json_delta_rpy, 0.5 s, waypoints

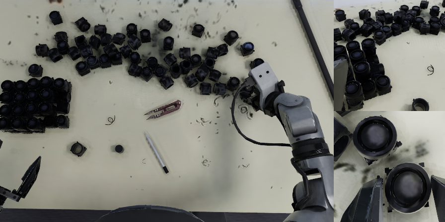R 356 -210 17, 51 34 -79, 52 -85 -2, 36. L 165 285 187, 91 -33 -26, -34 -94 0, 80. Camera 117 -1 731, 24 0 -97, 2 -100 0

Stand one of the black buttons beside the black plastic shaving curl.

{"right": {"position": {"x": -0.4, "y": 2.8, "z": 0.1}, "rotation": {"roll": -0.4, "pitch": 0.3, "yaw": 0.6}, "grip": 0.25}}
